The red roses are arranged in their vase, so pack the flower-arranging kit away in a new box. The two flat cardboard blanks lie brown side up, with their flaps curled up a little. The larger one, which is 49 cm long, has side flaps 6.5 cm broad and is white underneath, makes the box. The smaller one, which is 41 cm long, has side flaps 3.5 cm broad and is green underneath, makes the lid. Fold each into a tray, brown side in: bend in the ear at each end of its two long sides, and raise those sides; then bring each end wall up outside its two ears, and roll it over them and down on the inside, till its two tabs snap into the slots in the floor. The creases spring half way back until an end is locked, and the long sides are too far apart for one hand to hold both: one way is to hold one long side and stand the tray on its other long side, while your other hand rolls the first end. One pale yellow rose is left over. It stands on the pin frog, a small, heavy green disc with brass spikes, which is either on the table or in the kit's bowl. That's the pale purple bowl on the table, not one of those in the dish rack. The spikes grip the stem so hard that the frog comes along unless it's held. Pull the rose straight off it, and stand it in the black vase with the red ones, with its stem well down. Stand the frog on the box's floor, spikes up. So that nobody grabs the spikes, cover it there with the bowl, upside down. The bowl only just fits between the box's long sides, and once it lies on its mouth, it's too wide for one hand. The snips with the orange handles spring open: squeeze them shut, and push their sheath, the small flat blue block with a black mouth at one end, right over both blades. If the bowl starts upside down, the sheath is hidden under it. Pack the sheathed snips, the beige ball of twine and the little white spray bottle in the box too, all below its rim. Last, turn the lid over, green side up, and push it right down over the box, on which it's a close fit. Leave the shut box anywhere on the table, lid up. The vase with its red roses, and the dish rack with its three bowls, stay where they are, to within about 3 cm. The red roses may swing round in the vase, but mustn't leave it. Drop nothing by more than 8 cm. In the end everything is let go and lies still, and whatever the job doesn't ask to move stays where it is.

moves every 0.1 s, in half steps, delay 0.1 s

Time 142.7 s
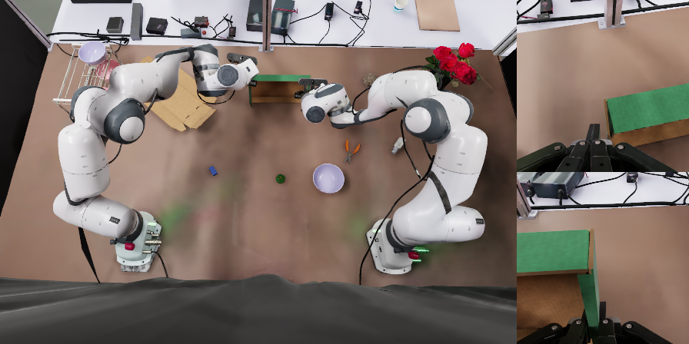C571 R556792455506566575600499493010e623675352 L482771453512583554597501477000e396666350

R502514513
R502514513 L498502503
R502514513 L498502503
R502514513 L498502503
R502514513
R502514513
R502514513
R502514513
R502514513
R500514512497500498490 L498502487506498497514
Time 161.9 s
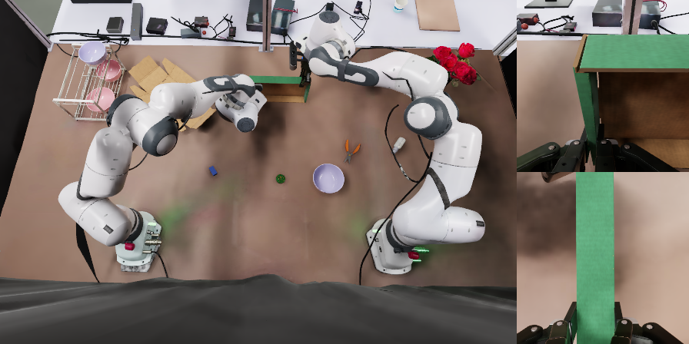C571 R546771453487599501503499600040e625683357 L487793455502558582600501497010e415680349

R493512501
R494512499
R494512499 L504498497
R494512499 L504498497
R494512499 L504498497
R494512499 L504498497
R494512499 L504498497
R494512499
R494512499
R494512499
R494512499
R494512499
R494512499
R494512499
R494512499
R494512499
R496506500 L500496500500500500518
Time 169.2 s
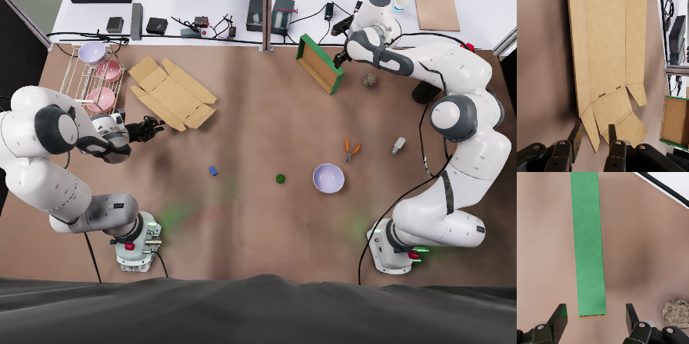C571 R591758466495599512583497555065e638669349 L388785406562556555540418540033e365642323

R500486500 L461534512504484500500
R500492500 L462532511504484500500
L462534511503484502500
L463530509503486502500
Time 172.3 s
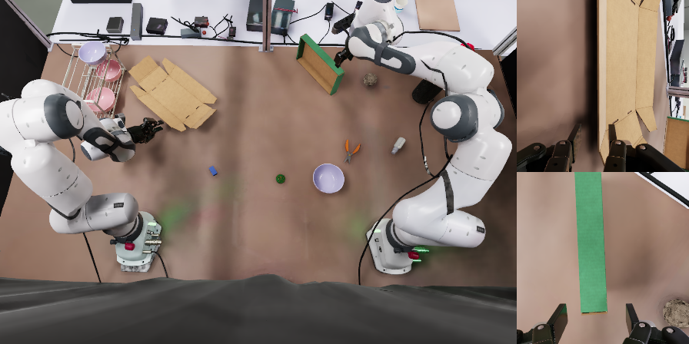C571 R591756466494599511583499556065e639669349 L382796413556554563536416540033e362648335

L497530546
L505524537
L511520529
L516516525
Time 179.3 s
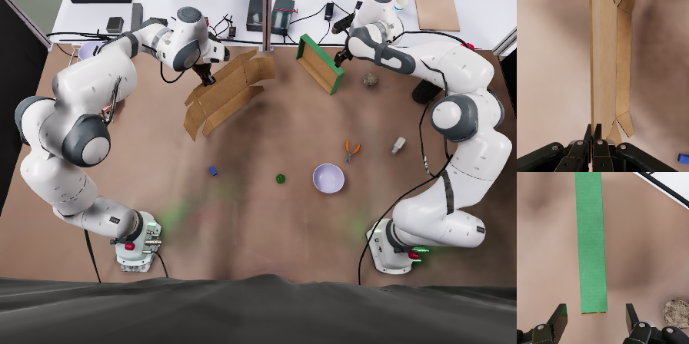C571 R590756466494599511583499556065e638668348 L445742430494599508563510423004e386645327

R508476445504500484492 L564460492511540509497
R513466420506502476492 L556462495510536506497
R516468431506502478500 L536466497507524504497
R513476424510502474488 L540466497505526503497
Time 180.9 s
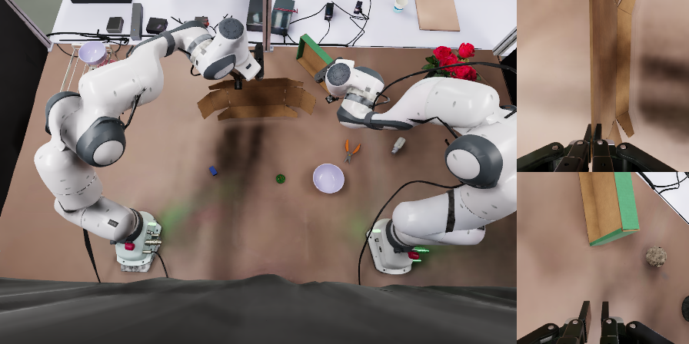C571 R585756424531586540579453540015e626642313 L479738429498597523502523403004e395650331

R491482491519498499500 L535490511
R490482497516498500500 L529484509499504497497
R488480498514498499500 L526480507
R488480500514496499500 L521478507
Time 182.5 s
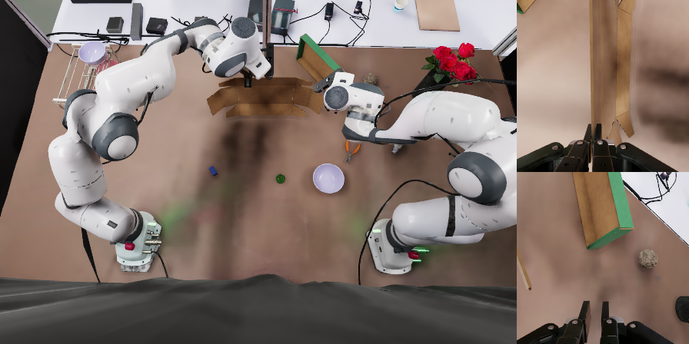C571 R584754418531580552578448534016e624639304 L488740433500597523499523403004e400656337

R499502506 L495498493
R498504503 L495498493
R499506502 L497498494
R499506502 L497498494
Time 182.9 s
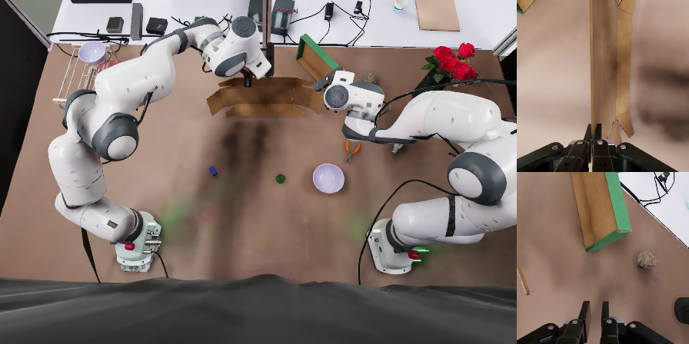C571 R584753419531580552578448534016e624639304 L488739432499597523499523403004e400656337

R497506501 L497500494
R497506501 L497502494
R497506501 L496502495
R499506502 L497502498
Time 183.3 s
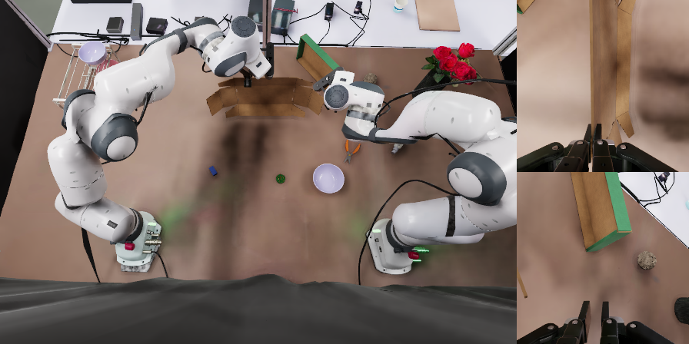C571 R584753419531580552578448534016e624639305 L487739432499597523498523403004e400655336

R500506500
hold
L500500504
hold
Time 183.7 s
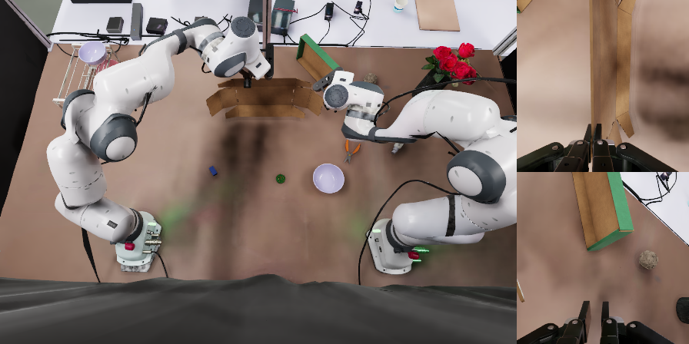C571 R584754419531580551578448534016e624639305 L487739431499597522498522403004e400655336

hold
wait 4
L503520504505502498497
L503540504510502499497
L500550509526500499497
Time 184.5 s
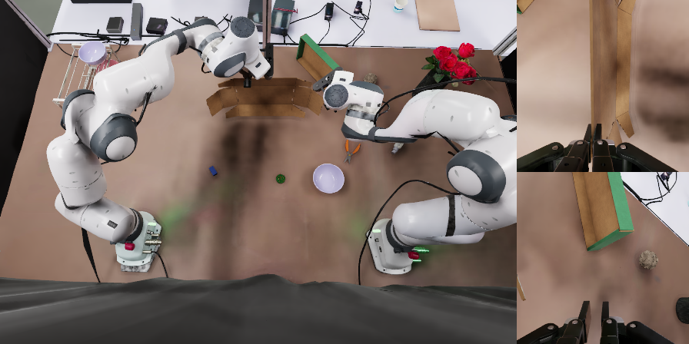C571 R584754419531580551578448534016e624640306 L488740432500597523498523403004e399655336

L495552513542500503497
L491544511554498503497
L493540501555496504497
R485504473516498504492 L491538495555496504497
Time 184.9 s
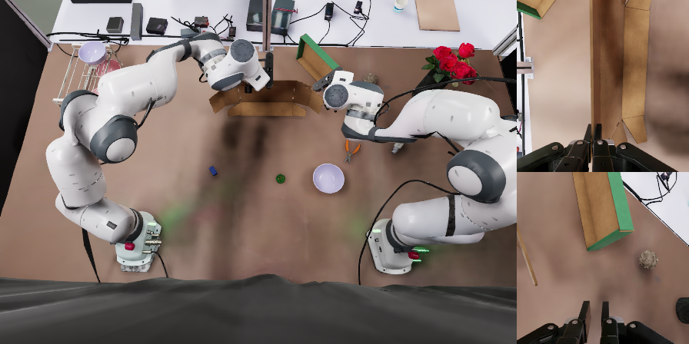C571 R584754419531580551578448534016e624640305 L488747435502591541498541409004e400654334

R471510449529498509492 L490536494554498503497
R473512446528498511493 L492526493540498502497
R464516437532498520495 L496528495539500499497
R460510441535498527495 L497528501547500499497
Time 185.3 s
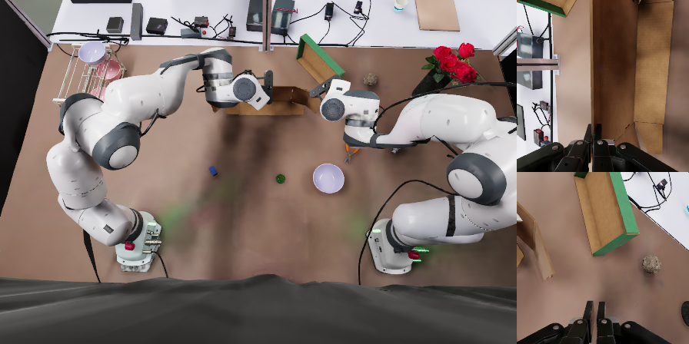C571 R579757416528576559580448530007e624639304 L487753435500578562498562422004e402653330

R448514450538498535493 L499534502554500498497
R439520454534498542500 L505542498554500498497
R428526469526500547500 L510546499556500499497
R419532480517500551500 L513548505558500498497
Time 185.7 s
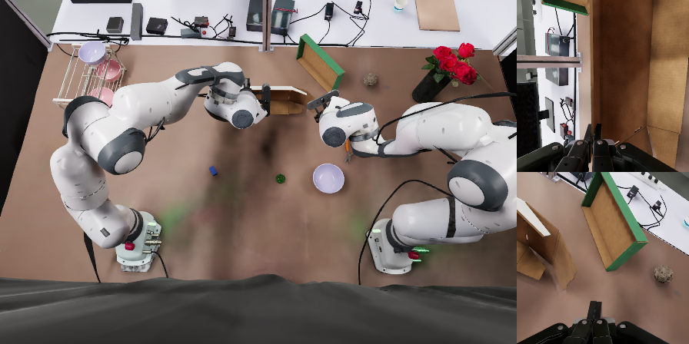C571 R570759411516566573588456521000e622639302 L485757435501561580498580439004e406653328

R438530488508500539500 L518538508544502499497
R438538495500498537500 L521538507540502497497
R436538503498498536499 L521530512538504498497
R433536506496498537499 L521526512540504497497
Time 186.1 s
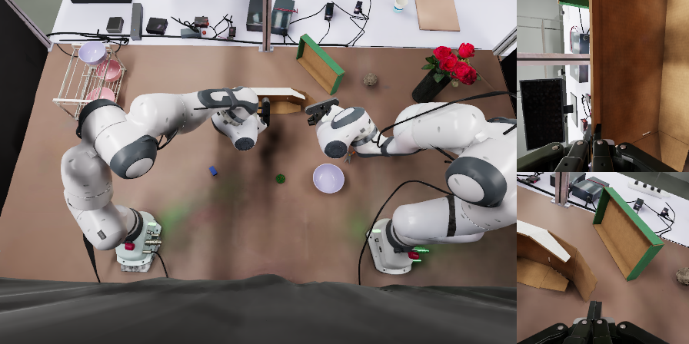C571 R562761409504562578594472517000e622640305 L485763434499543590499590457004e412657327

R446534502495498529499 L521524507531504497497
R450532499493498526499 L523524504529506498497
R455528498494498524499 L526524503524506498497
R458524497492498523499 L526524503524506498497
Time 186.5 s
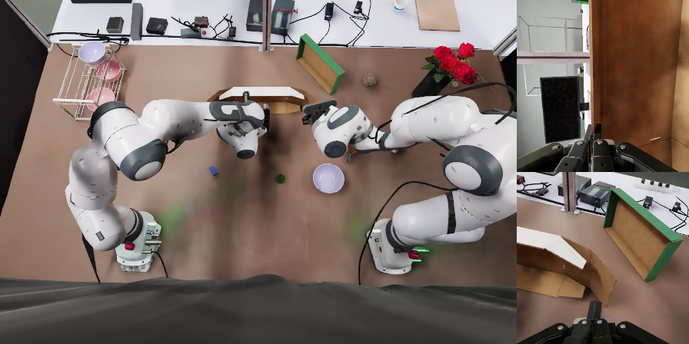C571 R556764411497562578597484516000e622642311 L484765435498530595499595470004e416660327

R462522495493498521499 L524526502522506498497
R464522494494498519499 L524526502520508497497
R467522493494496519499 L526528503520508497497
R467522493492496518499 L526530503520508497497
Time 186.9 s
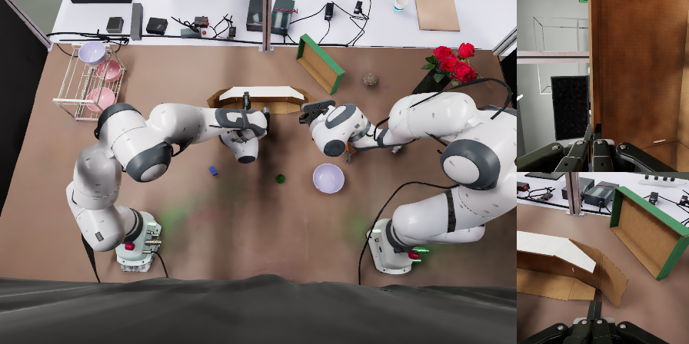C571 R552765412493563578598491516000e623643315 L484766435498522597499597478004e419663327

R470522492493496517499 L525530500518508496497
R476518494492496514499 L527528501514508496497
R482518492494496510499 L527528501511508497497
R485516489493496508499 L526526503506508497497
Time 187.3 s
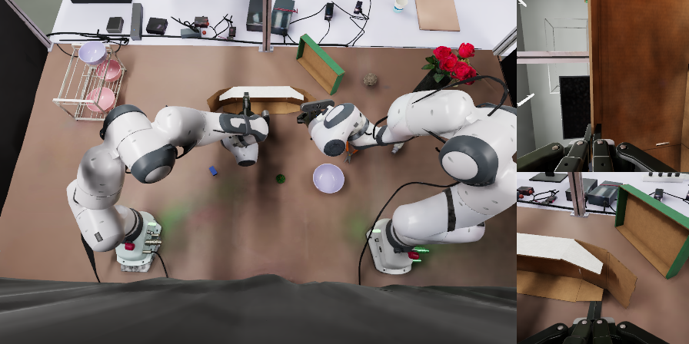C571 R549766412490563577599497516000e623644317 L484767435498517599498599483004e421665327

R488514489494496506499 L526526503506508497497
R490514490494496506499 L526526503506508497497
R490512490494496506499 L527524501504508497497
R493512492496498507499 L527522497501506498497
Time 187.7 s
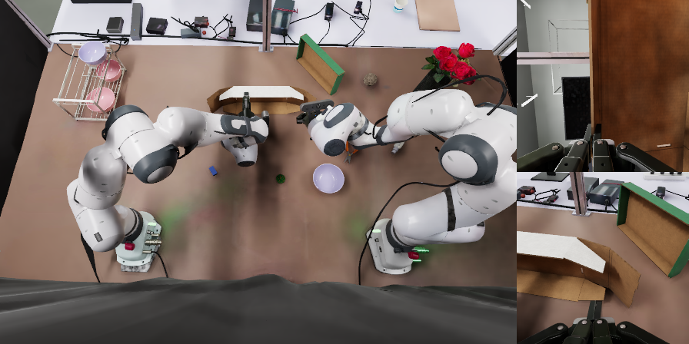C571 R548767412489563577599498517000e623644317 L484767436499514599499599486004e422666328

R496508495 L524514495
R500506500 L517512494
L514510492
L509510491
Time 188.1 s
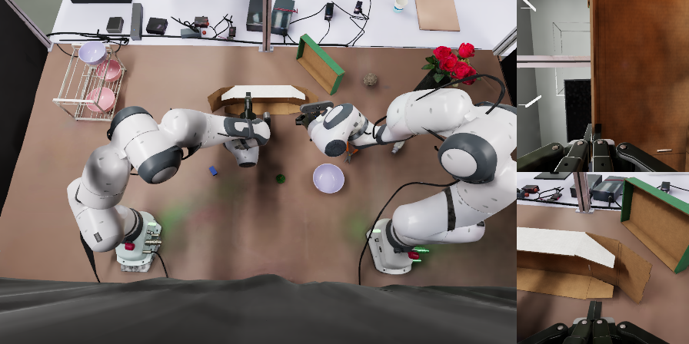C571 R547768411486564576599501517000e623645318 L486768436500512599499599488004e424668328

L508510493
L507510492
L507510492
L507510492
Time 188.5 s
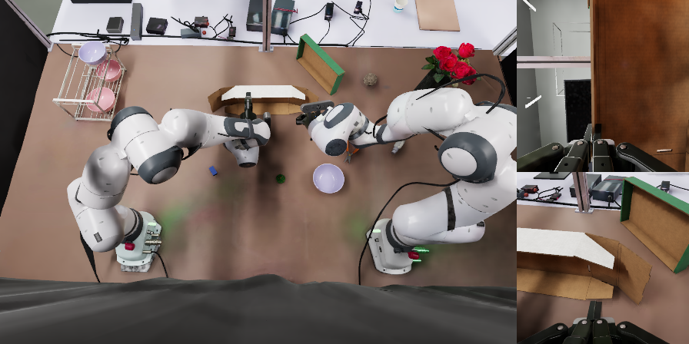C571 R548768411486564575599501517000e623645319 L486768436500512599499599488004e424668328

L507510492
L507510492
L507510492
L507510492
L507510492
R501482523 L504510500
R499468550501498498499 L503510506
R500464557 L501510510
R504462571 L500508516
R504468578497498498499 L498508520494502499496
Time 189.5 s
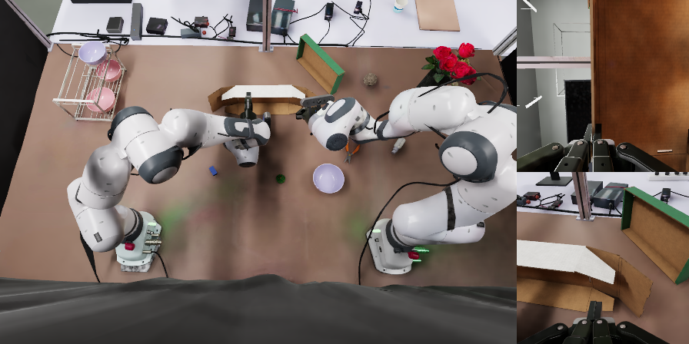C571 R547763417485563577598501518000e624645319 L486768437500512599499599488004e424668328

R503478568495498497499 L496508519494502499496
R500490573493500496499 L496508516494502499496
R496502580493500496499 L497508510494502499496
R492512587494500499499 L496506507493500501496
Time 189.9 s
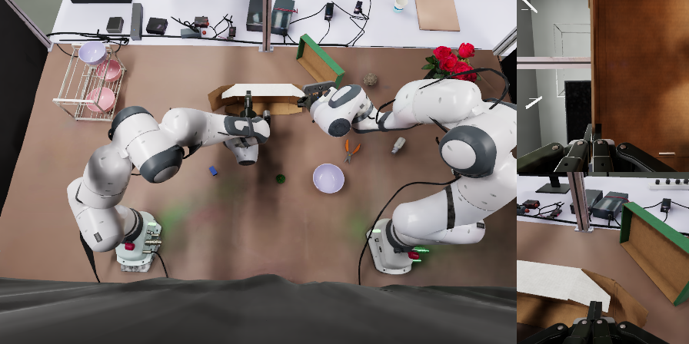C571 R548758428485562577598500519000e626646323 L486769439501512599499599488004e424669329

R488520594494500499499 L497506505493500501496
R495548566494500499499 L497506505493500501496
R500574537492500498499 L496506503
R496592511494500499499 L497506501
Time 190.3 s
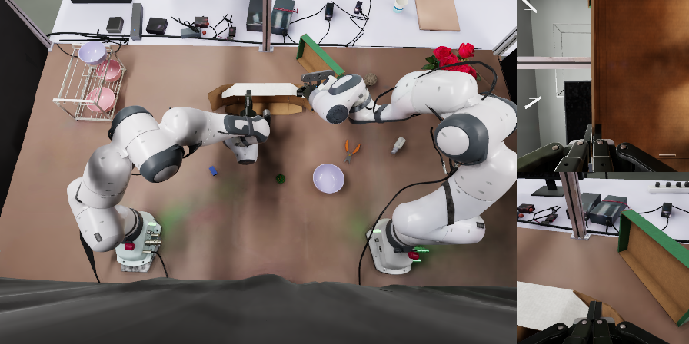C571 R548759439485562577598501519000e627652331 L486769439501512599500599488004e424669329

R490596501 L497506498
R470588500 L497506498
R450578499 L497506498
R427558500 L497506498
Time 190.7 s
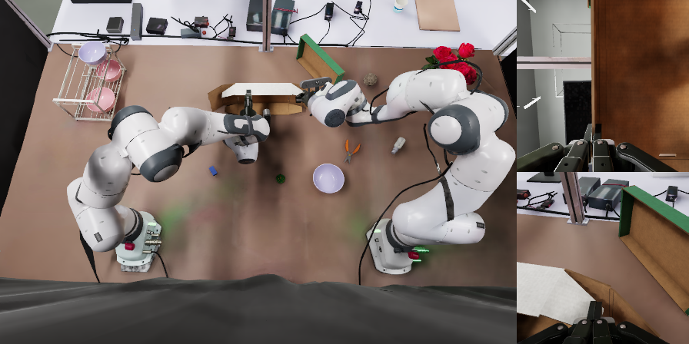C571 R548773439485565575598501519000e628658339 L486769440501512599500599488004e424669329

R410544500 L497506498
R430526502 L497506496
R455516502 L497506496
R505524491 L497506496
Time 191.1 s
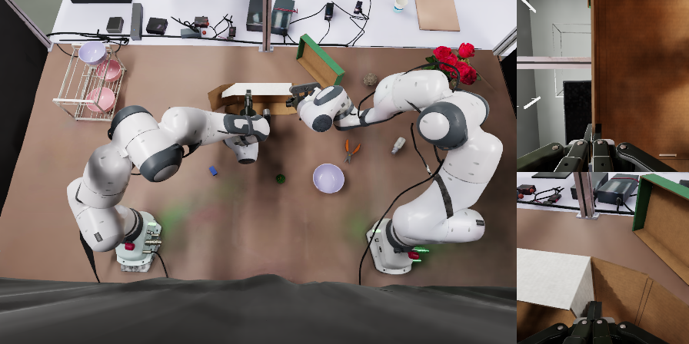C571 R538779439484564575598502520000e625664344 L486769440501512599500599488004e424669329

R541534480 L497506496
R561542470 L497506496
R582550464 L497506496
R595550461498502495499 L497506496
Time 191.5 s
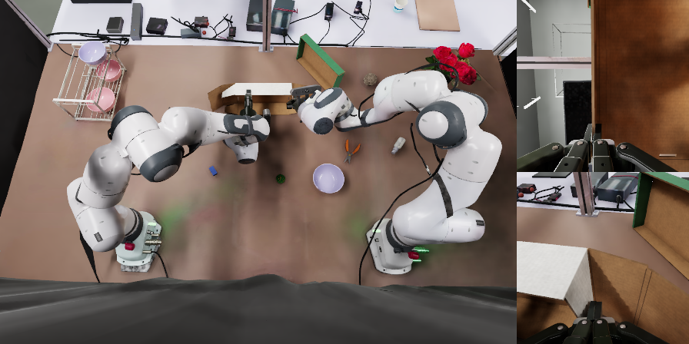C571 R540782437483564575598503520000e626665345 L486769440501512599500599488004e424669329

R594544463499502493499 L497506496
R587548480497502505499 L497506496
R579552494494500515499 L497506496
R558544498494500515499e536514513 L497506496
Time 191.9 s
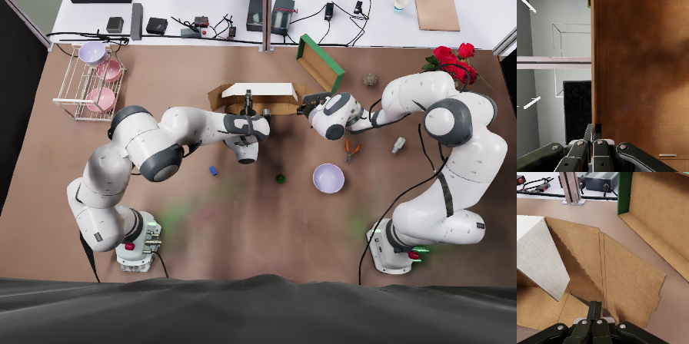C571 R552789435482564575598505520000e631665346 L486769440501512599500599488004e424669329

R537556507487500523499e546542533 L497506496
R513566514484500528499 L497506496
R492566518486498524499 L497506496
R481568521489498519499e552592554 L497506496
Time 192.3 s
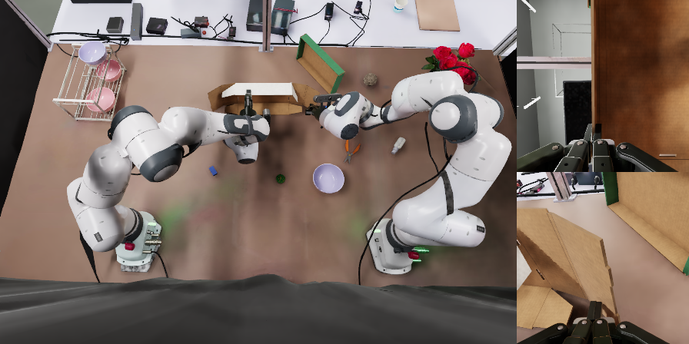C571 R560796437474565572597517519000e638669349 L486769440501513599500599487004e424669329

R472556517493500512499e539580545 L497506496
R466542508496498507499 L496506495
R461528504 L496506495
R460514503 L496506495
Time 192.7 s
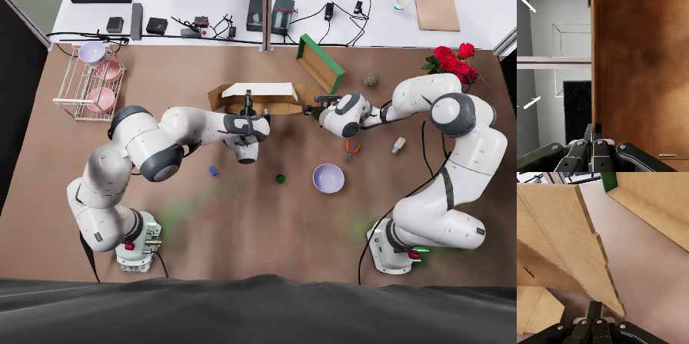C571 R558803439470566569595525518000e643678354 L486769440501513599500599487004e424669329

R465506501 L496506495
R469506499e495516509 L496506495
R470508497501500494499e495516509 L496506495
R471510495501500494499 L496506495
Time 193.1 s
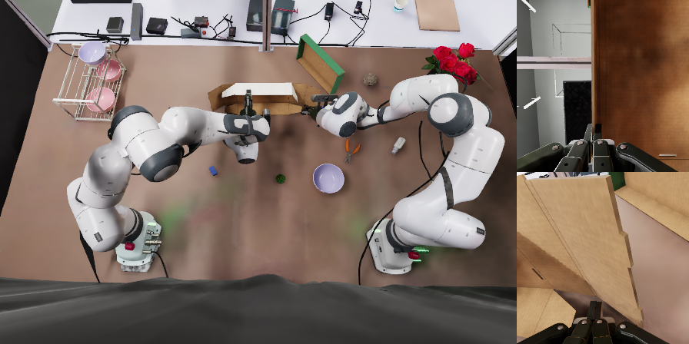C571 R554802440468565569595526519000e643681356 L486769440501513599500599487004e424669329

R478514494498502495499 L496506495
R482514495498502495499 L496506495
R479512493497502494499 L496506495
R476510494497500494499 L496506495
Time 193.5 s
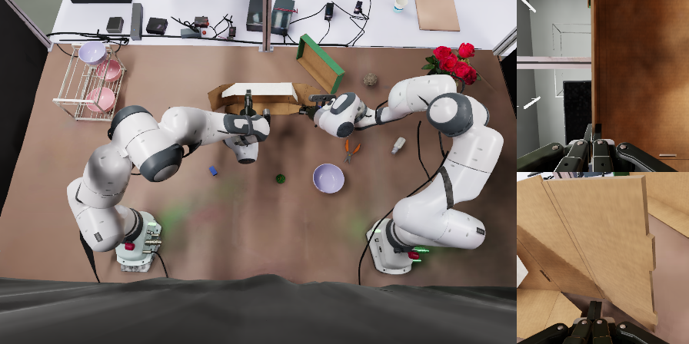C571 R551802440468564570594526519000e643682356 L486769440501513599500599487004e424669329

R479512493498500495499 L496506495
R482514492498500495499 L496506495
R486516492498500495499 L496506495
R486516492498500495499 L496506495
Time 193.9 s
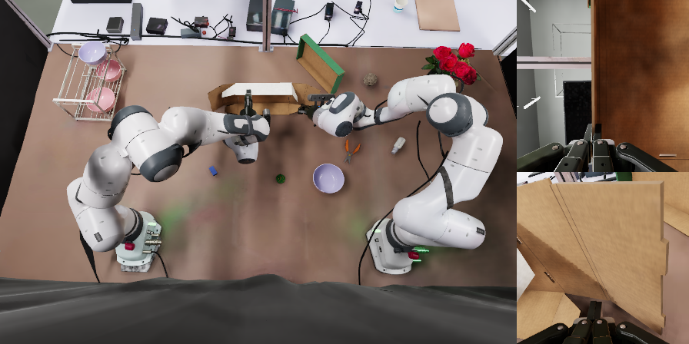C571 R550801440468564570594527520000e643682356 L486769440501513599500599487004e424669329

R488516493499500493499 L496506495
R488514493499500493499 L496506495
R490514494498502495499 L496506495
R493510496 L496506495
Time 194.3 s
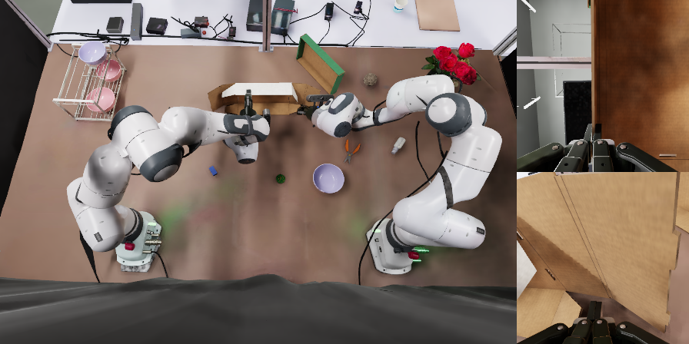C571 R549802440469565570595525520000e642683357 L486769440501513599500599487004e424669329

R496508495 L498506495
R496506495 L498506495
R494506494 L498506495
R494506494 L498506495
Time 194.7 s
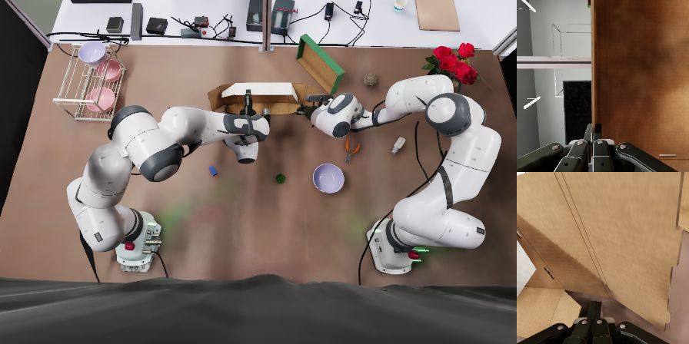C571 R549803440470565570595524519000e642683357 L486769440501513599500599487004e424669330

R494506494 L498506495
R494506494 L498506495
R494506494 L498506495
R494504494 L498506495
R494504494 L498506495
R494504494 L498506495
R490494494 L498506495
R487482495 L498506495
R485472494 L498506495
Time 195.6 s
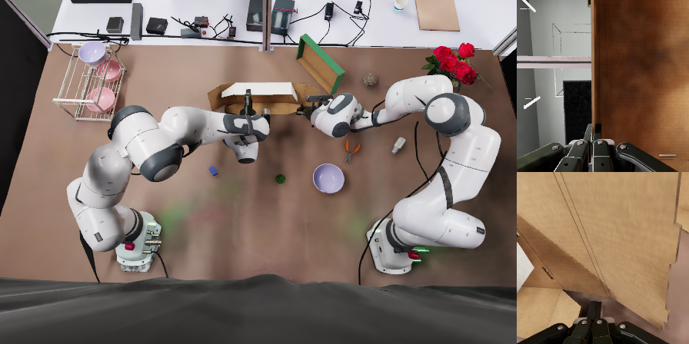C571 R550803440470565570595524518000e642683357 L486769440501513599500599487004e424669330

R482462495 L499506493
R478452494 L499506493
R478446494 L499506493
R473448494500496496499 L499506493
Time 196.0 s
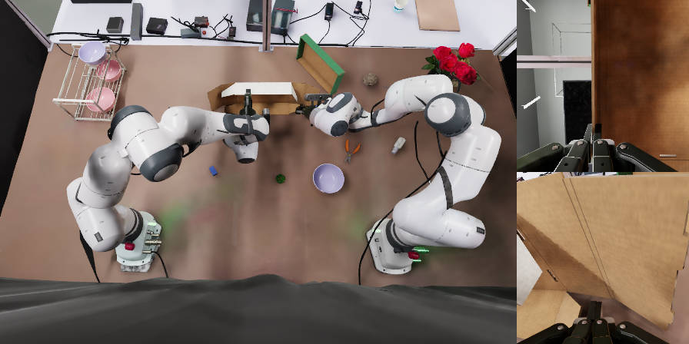C571 R548801440471566569596524517000e641682356 L486769440501513599500599487004e424669330

R476454494501496489499 L499506493
R476462494501496482499 L499506493
R478470494502498476499 L499506493
R491476495502498480499 L499506493
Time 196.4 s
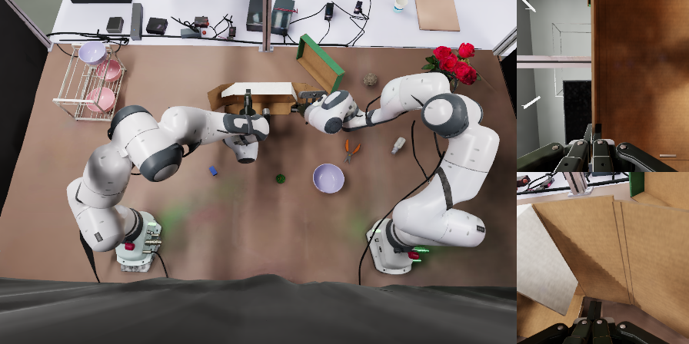C571 R542797439473568568596519518000e636679355 L486769440501513599500599487004e424669330

R504476505505500487499 L499506493
R529464484509502489499 L499506493
R550456459512502486499 L499506493
R562448434514504483499e506410439 L499506493
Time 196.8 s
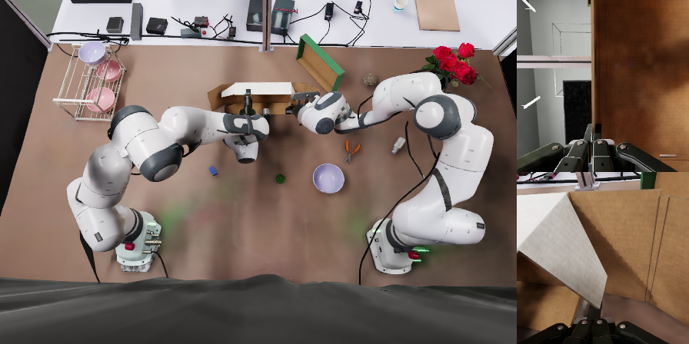C571 R538797437477569569597513520000e630677354 L486769440501513599500599487004e424669330

R557448440513504485499e507416442 L499506493
R562424422514504487499 L499506493
R570406408514504487499 L499506493
R574380401512506491499 L499506493
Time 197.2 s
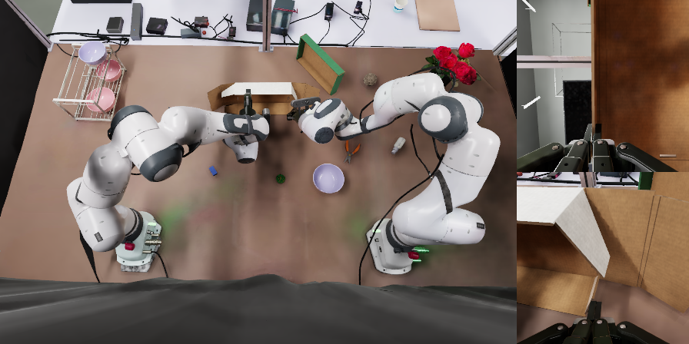C571 R540793428481567571598505521000e630669349 L486769440501513599500599487004e424669330

R572396425510506494499 L499506493
R571382430510506494499 L499506493
R566414452506506497499 L499506493
R557442468504506497499 L499506493
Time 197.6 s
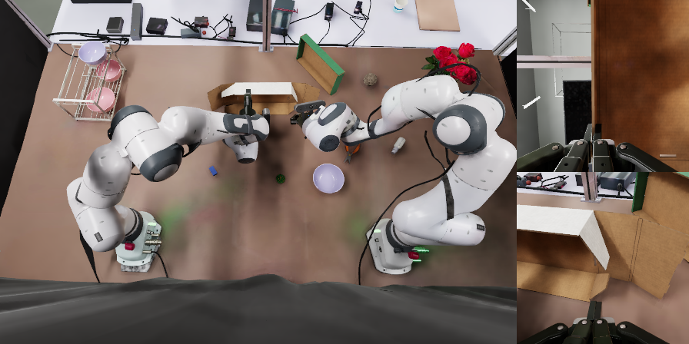C571 R543780418483565574598501522000e629657337 L486769440501513599500599487004e424669330

R552466481503506499499 L499506493
R544484488 L499506493
R537490491 L499506493
R535488494 L499506493
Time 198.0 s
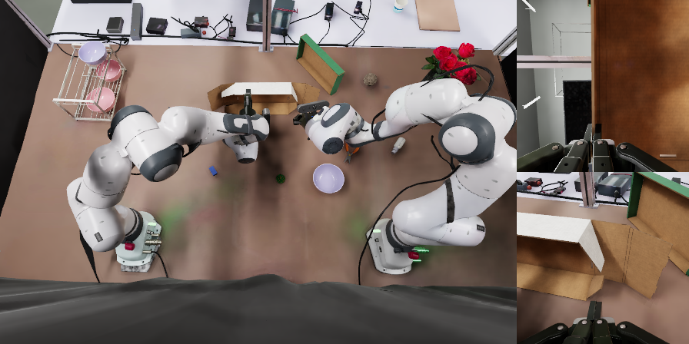C571 R545776415484565575598499521000e629651331 L486769440501513599500599487004e424669330

R531486494 L499506493
R521484496 L499506493
R509484496 L499506493
R499488497 L499506493
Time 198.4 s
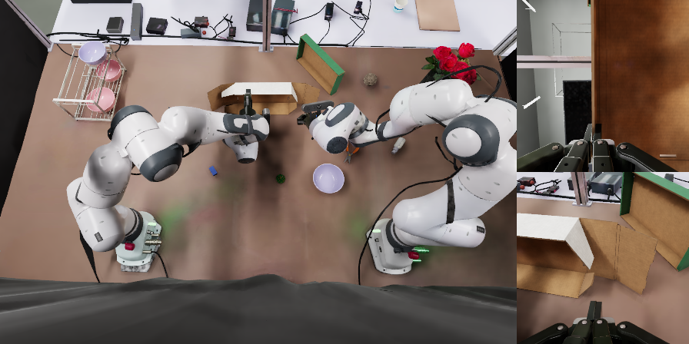C571 R550775415486565574598501519000e630650329 L486769440501513599500599487004e424669330

R496494500 L499506493
R495500502 L499506493
R496506503 L499506493
R496506503 L499506493
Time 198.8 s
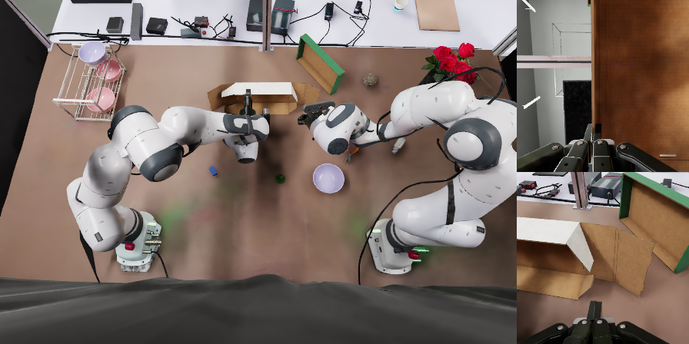C571 R550773414486564575598500519000e629648327 L486769440501513599500599487004e424669330

R496506503 L499506493
R496506503 L499506493
R496506503 L499506493
R496506503 L499506493
R496506503 L499506493
R496506503 L499506493
R494488527494500499499 L499508493492502502496
R493470549488500498499 L499510493487502502496
R492454567481500496499 L499512493484502500496
R491444582480498495499 L500512491479502500496
R491440586479498497499 L500514488477502501496
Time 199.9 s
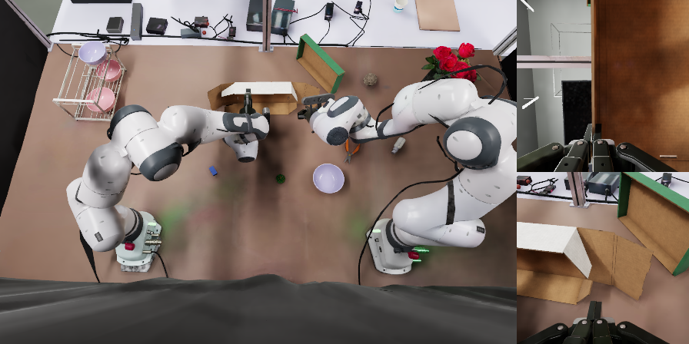C571 R550770419487569571598500517000e630649327 L486769442501514599500599486004e423669330

R492446580479496497499 L500516484476500502496
R492462585477496496499 L500516479478500502496
R490478591474496497499 L498518476483498502496
R489490593474496497499 L497518473486498501496
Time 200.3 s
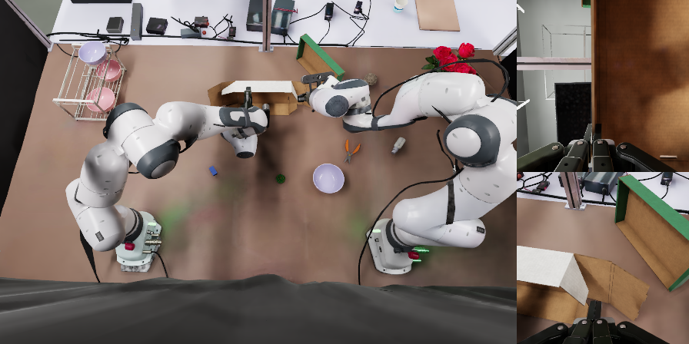C571 R550761431490577563599499517000e631650329 L486768443502519598499598481004e422668331

R491502598471496498499 L498518471487498502496
R489508602471498498499 L498518471487498502496
R486508598471498498499 L498518471487498502496
R484512599469498499499 L498518471487498502496
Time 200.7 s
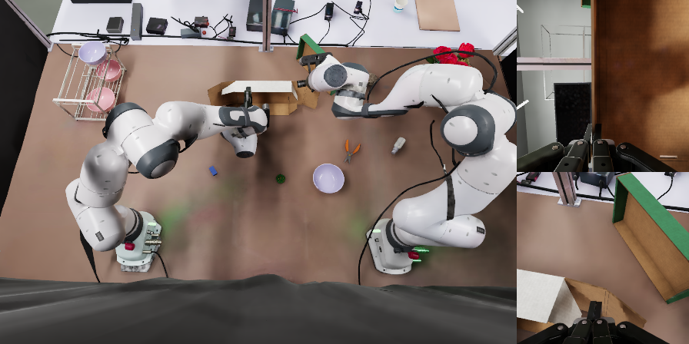C571 R550759444492584554598498517000e634657338 L486768443502519598499598481004e421667331

R484516599469498499499 L498518471487498502496
R480518589470496500499 L498518471487498502496
R477542561477496501499 L498518471487498502496
R476564535481496501499e474570550 L498518471487498502496
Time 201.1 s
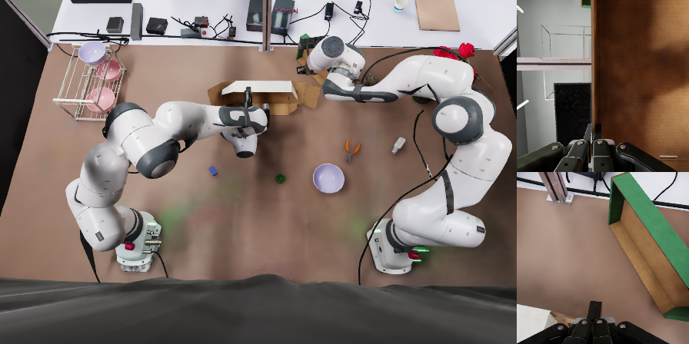C571 R551760458494590543599498517000e634668348 L486768443502519598499598481004e421667331

R479582509487496502499e476552535 L498518471487498502496
R486588497491498500499 L498518471487498502496
R489558496496498500499 L498518471487498502496
R489528499 L498518471487498502496
